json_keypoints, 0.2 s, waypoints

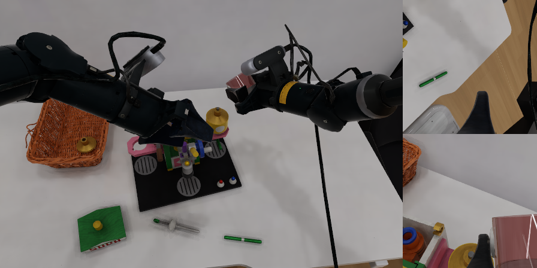R 459 -145 254, 75 46 -48, 54 -84 4, 58. L 283 -18 328, -3 -75 -66, -42 -59 69, 66. Camera 8 -5 695, 60 -7 -80, -11 -99 0
{"right": {"points": [369.3, -199.9, 311.9, 438.3, -112.3, 252.7, 480.3, -178.2, 255.8]}, "left": {"points": [286.3, 72.1, 407.1, 264.9, -43.0, 356.9, 300.8, 7.7, 298.2]}}

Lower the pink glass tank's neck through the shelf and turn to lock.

{"right": {"points": [312.8, -175.1, 319.6, 378.7, -86.7, 268.9, 404.9, -112.2, 271.8]}, "left": {"points": [286.7, 72.6, 412.1, 267.3, -43.0, 362.1, 303.4, 7.8, 303.7]}}
